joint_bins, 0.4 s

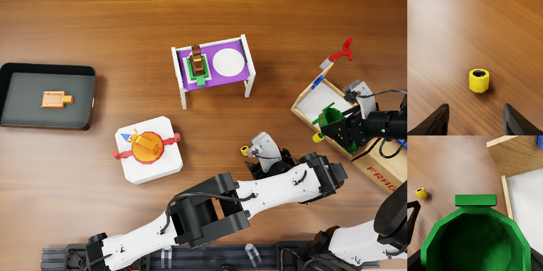R joints -30 97 66 -62 -41 -62, 300 -290 125, 28 60 -75, 57 -73 -38, 64. L joints -70 143 116 -79 -40 -116, 235 -112 46, 54 41 -74, 61 -79 0, 45. Camera 29 22 903, 30 0 -95, -1 -100 0

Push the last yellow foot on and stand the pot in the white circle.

128 128 128 128 128 128 138 136 126 108 153 126 138 123
